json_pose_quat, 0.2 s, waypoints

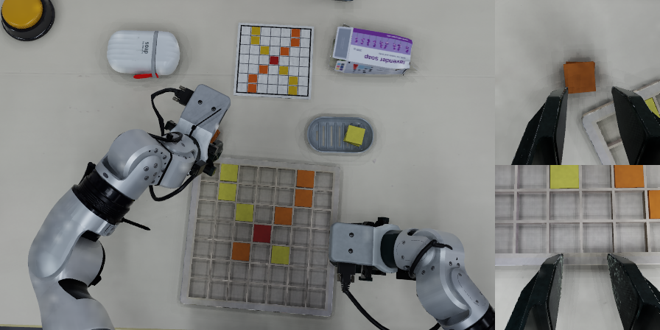R 173 -111 26, 5 59 -81, 100 -10 -1, 35. L 333 80 33, 36 -22 -91, -50 -86 1, 34. Camera 141 3 864, 18 2 -98, -1 -100 -2
{"right": {"position": [0.173, -0.111, 0.026], "rotation": [0.211, -0.705, -0.638, -0.228], "gripper": 0.035}, "left": {"position": [0.333, 0.080, 0.033], "rotation": [0.060, 0.942, -0.254, 0.208], "gripper": 0.034}}

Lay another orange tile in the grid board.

{"right": {"gripper": 0.034}, "left": {"position": [0.342, 0.081, 0.035], "rotation": [0.053, 0.948, -0.229, 0.214]}}
